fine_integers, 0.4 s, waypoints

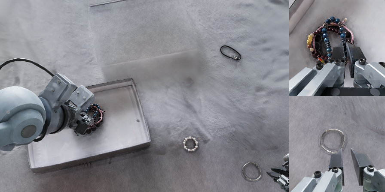R 277 -341 53, 35 25 -90, 57 -82 0, 15. L 414 117 67, 27 -30 -92, -65 -75 5, 6. Camera 152 -1 862, 38 -3 -92, -2 -100 2
27669,-34087,5266,-28069,-8813,-6281,1484,41440,11659,6727,27260,-10012,5391,565

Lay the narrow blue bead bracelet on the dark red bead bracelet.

27682,-34072,5287,-28068,-8813,-6287,1472,41580,11932,5995,27325,-10065,5417,0
